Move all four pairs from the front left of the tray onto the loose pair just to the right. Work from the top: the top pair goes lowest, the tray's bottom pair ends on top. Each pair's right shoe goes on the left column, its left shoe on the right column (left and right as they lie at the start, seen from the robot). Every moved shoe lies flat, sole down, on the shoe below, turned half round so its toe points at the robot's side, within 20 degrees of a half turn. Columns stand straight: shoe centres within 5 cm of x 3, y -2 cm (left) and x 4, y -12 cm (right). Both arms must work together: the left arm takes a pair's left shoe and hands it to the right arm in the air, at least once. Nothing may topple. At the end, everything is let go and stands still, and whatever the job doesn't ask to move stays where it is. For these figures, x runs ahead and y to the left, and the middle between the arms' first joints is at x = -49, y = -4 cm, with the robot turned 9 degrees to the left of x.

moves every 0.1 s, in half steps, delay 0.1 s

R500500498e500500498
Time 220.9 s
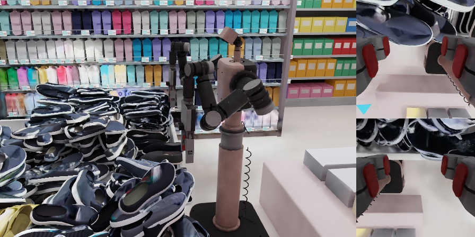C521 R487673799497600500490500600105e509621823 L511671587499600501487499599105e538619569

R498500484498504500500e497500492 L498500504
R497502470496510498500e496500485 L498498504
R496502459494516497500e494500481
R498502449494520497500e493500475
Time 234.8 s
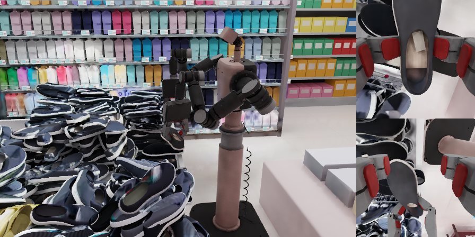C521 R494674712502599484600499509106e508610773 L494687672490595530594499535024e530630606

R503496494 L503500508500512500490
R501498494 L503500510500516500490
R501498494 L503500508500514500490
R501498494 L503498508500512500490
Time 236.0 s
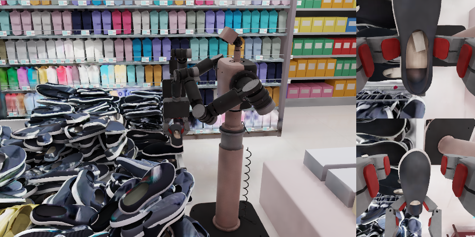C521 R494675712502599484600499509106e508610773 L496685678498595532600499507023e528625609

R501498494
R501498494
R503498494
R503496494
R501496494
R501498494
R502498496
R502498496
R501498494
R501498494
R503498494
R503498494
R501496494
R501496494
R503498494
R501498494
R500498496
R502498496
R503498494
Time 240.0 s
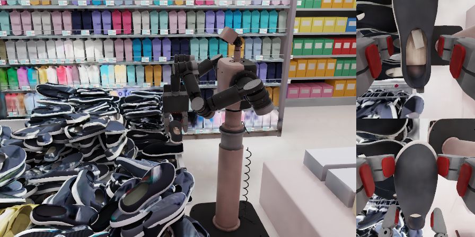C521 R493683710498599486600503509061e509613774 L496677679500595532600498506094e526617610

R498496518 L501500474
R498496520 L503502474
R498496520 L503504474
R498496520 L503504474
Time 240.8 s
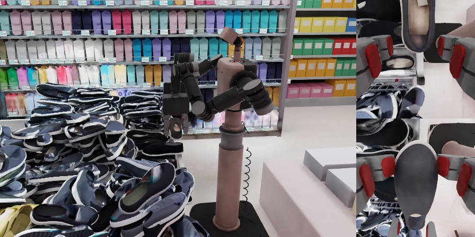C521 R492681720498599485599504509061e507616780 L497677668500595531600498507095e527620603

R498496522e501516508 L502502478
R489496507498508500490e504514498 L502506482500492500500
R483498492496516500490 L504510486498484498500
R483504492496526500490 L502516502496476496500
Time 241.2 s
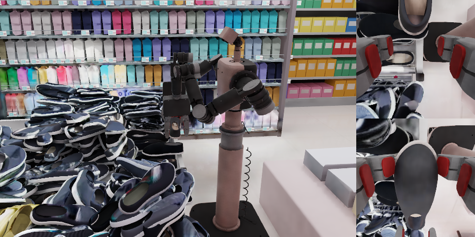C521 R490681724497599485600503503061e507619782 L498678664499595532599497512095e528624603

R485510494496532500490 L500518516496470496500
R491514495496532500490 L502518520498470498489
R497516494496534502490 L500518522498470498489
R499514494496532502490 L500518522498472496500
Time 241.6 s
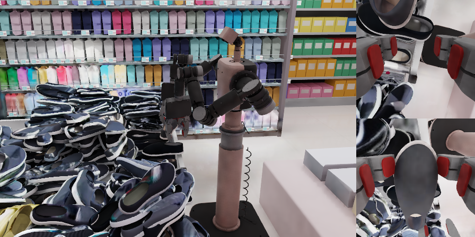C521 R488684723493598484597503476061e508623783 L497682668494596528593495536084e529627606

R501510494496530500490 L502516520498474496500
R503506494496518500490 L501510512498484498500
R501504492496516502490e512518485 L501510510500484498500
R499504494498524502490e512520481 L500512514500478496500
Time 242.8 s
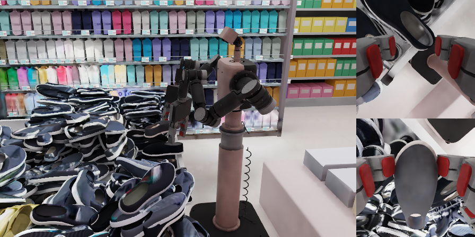C521 R487689724483597486569502428061e513633778 L497689674489597522564490576084e531631615

R501500492496534502490 L500504504501470494500
R501502492498534504490 L501504506500472496500
R501502492498532504490 L502504504502470496500
R503502492496532504490 L502504504503470494500
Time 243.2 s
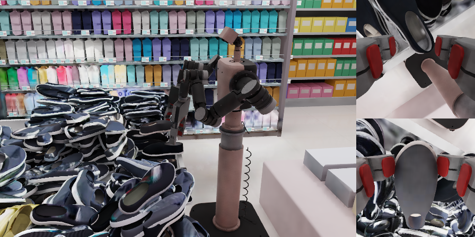C521 R486690724477597489547501412061e516635774 L497689676487597520544487589084e532632618

R503502492496532504490 L501504506500470496500
R501502492496532502490 L501504506502470496500e500498504
R501500492498532502490 L502504504502472496500e498498498
R501502494498532504490 L502506500500472496500
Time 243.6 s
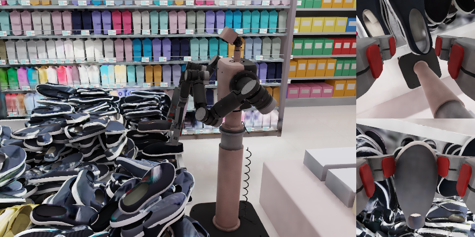C521 R486691724473596494523500403061e519637769 L498690676486597518522485596084e532633620

R501500492498518502490 L500502504502484498500
R503500492 L500502504502486498500
R501498494 L500502502502478496500
R501498494e491494507 L502502504502482498500
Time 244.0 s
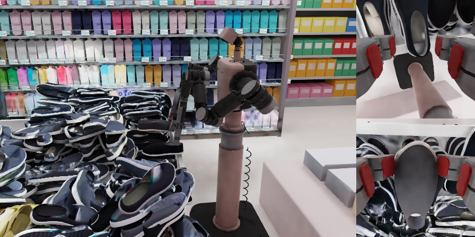C521 R486692724472596497511501401061e520637767 L497690677485597518506483598084e533633621

R499500494e491494507 L502504504502482498500e498496498
R496500496 L502504504502476496500e496494496
R501500494 L498502500500482498500
R501500494 L500502502500494500500
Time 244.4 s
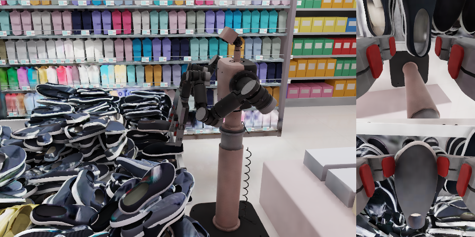C521 R487692724472596497511501401061e519636768 L498692677484597516489482598084e533633622

R501500494 L500502504
R499498494
R499500494 L500502502
R499500494 L502504502
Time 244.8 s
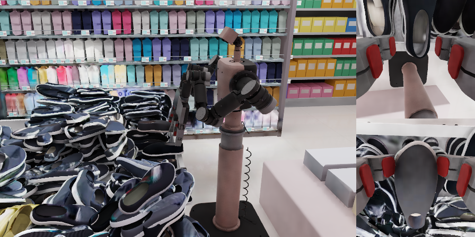C521 R486693724472596497511501401060e519637768 L497692678484597516489482598084e533633622

R501500494 L500504502
R501498494 Le495494491
R501496494 Le495494491
R501496494
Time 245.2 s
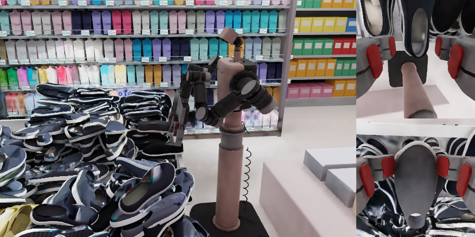C521 R486693724472596498511501401060e519637768 L498692679484597516489482598084e533633622

R501496494
R499496494
R499496494
R501498494
R501498494
R501496494
R501496494
R501496494
R501496494
R499496492
R501498494
R501498494
R501496494
R501496494
R501496494
R501496494
R499496494
R499496494
R501498494
R501498492
R501496492
R501496494
R496506498498500498490
R492514501499502494490
R489518505501504492490
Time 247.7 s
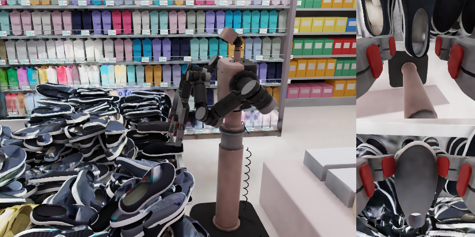C521 R486694724473596497511500401060e519637769 L498692679484597516489482598084e533632621

R490518503499502492490
R490516503499502494490
R489516505499502494490
R491512509
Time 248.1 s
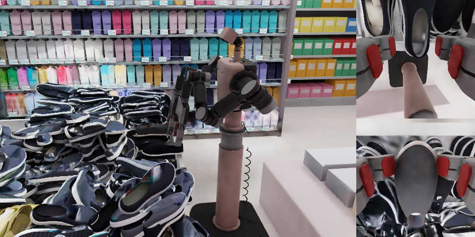C521 R483699727479598498509500400060e518637772 L498692679484597516489482598084e533632621

R490510515500502498490
R492506513
R492504513
R495500506498500500540
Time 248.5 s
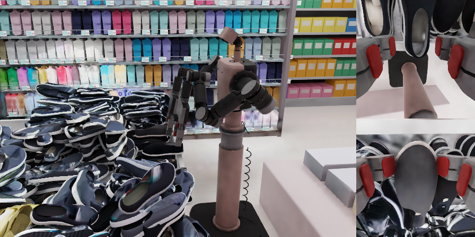C521 R481701730480598499508500400060e517638775 L498692679484597516489482598084e533632621

R500496496498500500540
R501494494500500500540
R501492494500498502509
R501492494498498502507
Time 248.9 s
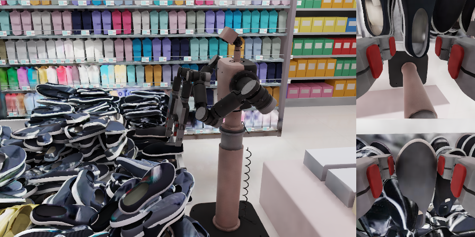C521 R481701731481598499508500400095e517638776 L498692679484597516489482598084e533632621

R501492492
R509474491498494500500
R517456490498490500500
R522442486498484500500
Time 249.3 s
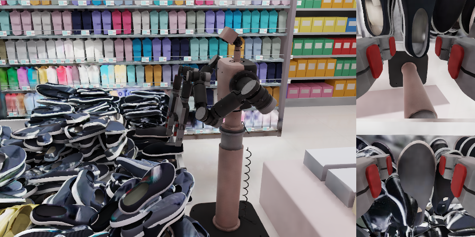C521 R483698731481598498510500401099e516637775 L498692679484597516489482598084e533632621

R526434485500480502500
R519450478500476504500
R511468473500472504500
R505480472500468504492
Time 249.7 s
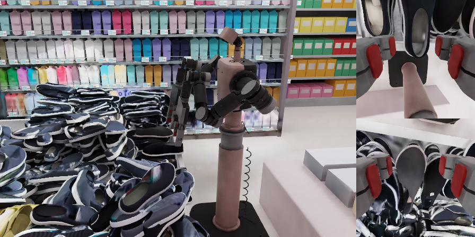C521 R487686728480598495529501404099e515631771 L498692679484597516489482598084e533632621

R501488470502466504492e485478510
R501486470502466504500e485476510
R499482476501466506500
R499480472499466506500
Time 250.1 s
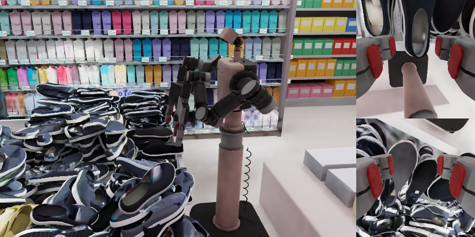C521 R488684724479597492550503414091e513628772 L498692679484597516489482598084e533632621

R499480470499466506500
R499480470499466506500
R501478470499466506500
R501478470499466506500
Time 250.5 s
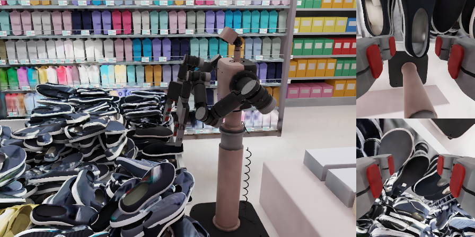C521 R488680718478597486573507432091e511624773 L498692679484597516489482598084e533632621

R499478470499464506500
R499480472497464506500
R499480472497466506500
R501478470497466506500
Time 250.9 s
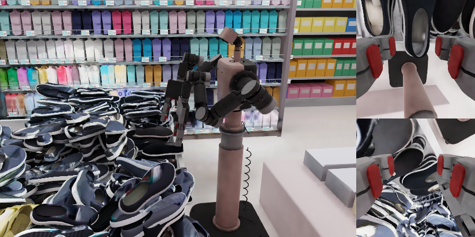C521 R488677713479596480587509452091e510621774 L498692679484597516489482598084e533632621

R501478470497464506500
R499480472497464506500
R501480472496466504500
R501478470496466504500
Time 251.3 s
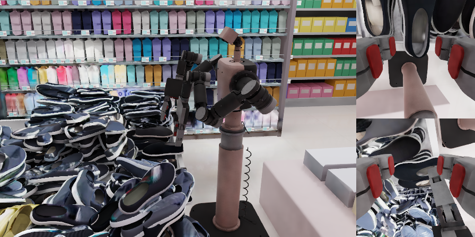C521 R488672706483594472597512481091e508618776 L498692679484597516489482598084e533632621

R499478470495466506500
R501478472495466506500
R501480472496466504500
R500486482498482502500
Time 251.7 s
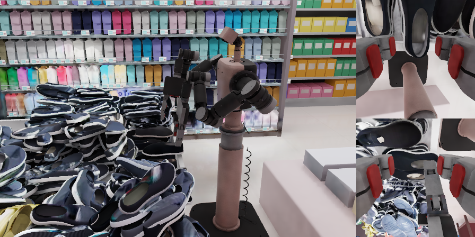C521 R488669702487593466599515504091e507616778 L498692679484597516489482598084e533632621

R501494494
R503496494
R501498494
R501498494
R503496494
R503496494
R501496494
R501498494
R503498494
R503496494
R503496494
R503496494
R501496494
R501496494
R503498494
R503498494
R503496494
R500496496
R501496494
R503496494
R503496494
R501498494
R501498494
R503496494
R503496494 L498508504
R503496494 L493518505498500500500
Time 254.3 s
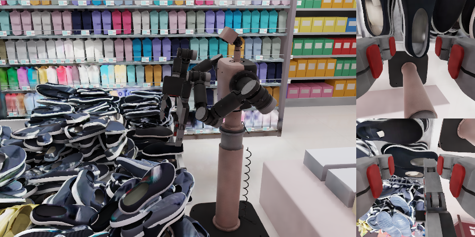C521 R487668701488593466599515508091e507614778 L497693679484597516489482598085e533632622

R501496494 L493522505
R501496494 L493522505496500500500
R503498494 L493524505
R503498494 L493524505
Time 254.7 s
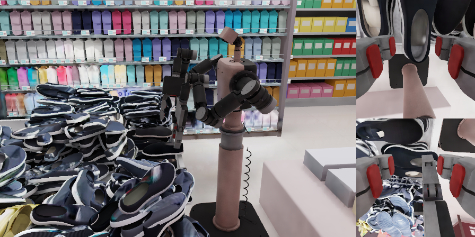C521 R487668701488593466599515508091e507614778 L495698680484598514488484598085e533633622

R500496496 L496524504
R503496494 L498524502
R503496494 L498524502
R501496494 L496524504
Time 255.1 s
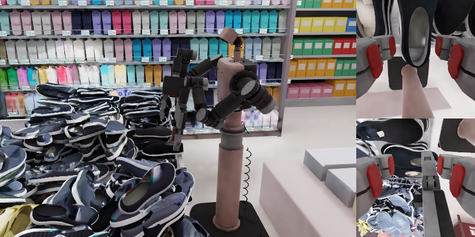C521 R487668701488593466599515508091e507614778 L494703681484598514488484598085e534635622

R501496494 L498514500500500500460e511516509
R503496494 L500504496500500500460e511514511
R503498494 L500500496500500500460
R501498494 L498498496500500500464
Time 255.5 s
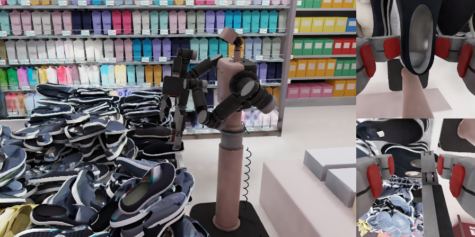C521 R487668701488593466599515508091e507614778 L494705681484598514488484598036e535637623

R501496494 L498498496500500500472
R503496494 L498498496500500500474
R503496494 L498500498500500500475
R503498494 L500500498500502500475
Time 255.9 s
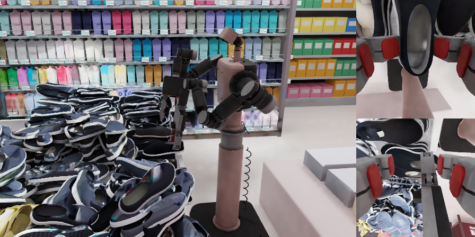C521 R487668701488593466599515508091e507614778 L493704680484598514488484598032e536639620

R503498494 L504484486511504507490
R501496494 L507468477525506515490
R501496494 L507470471523510511490e531558443
R502496496 L506478466515512506490e528542463
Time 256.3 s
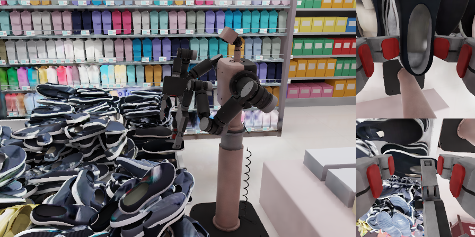C521 R487668701488593466599515508091e507614778 L494699676478594527495471596032e538645613

R503496494 L503484472510512503490
R501496494 L501490474504514502490
R503496494 L499492476500516502490
R503496494 L497492473498516500490
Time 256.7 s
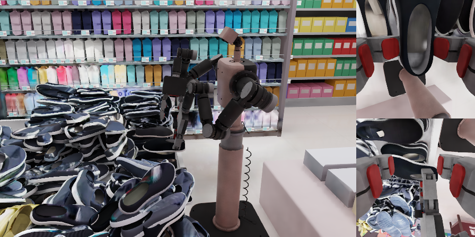C521 R487668701488593466599515508091e507614778 L495697670479592533505467594032e540648607

R501498494 L497490473498516500490e495494489
R501498494 L497492473498516500490e497494492
R503496494 L496492477500516500490
R503496494 L497492475500516502490
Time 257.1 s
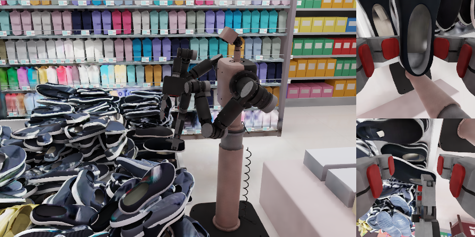C521 R487668701488593466599515508091e507614778 L495695665484592535517468593032e539646604

R503496494 L497490473498516502490
R501496494 L497492473498518500490
R501496494 L497492475498516500490
R503498494 L497490475498516500490
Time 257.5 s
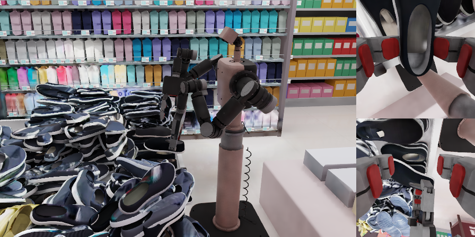C521 R487668701488593466599515508091e507614778 L494693659489593535530470590032e537643598

R503496494 L497490473498518502490
R503496494 L495490473498516502490
R501496494 L496492481496524502490
R501498494 L496492485496532504490
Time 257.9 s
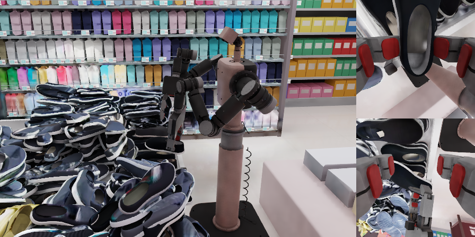C521 R487668701488593466599515508091e507614778 L494691654493594534545472585031e535638595

R502498496 L494494501495532506490
R502496496 L492496517493530507490
R501496494 L493498525493526507490
R501496494 L495500526493524505490
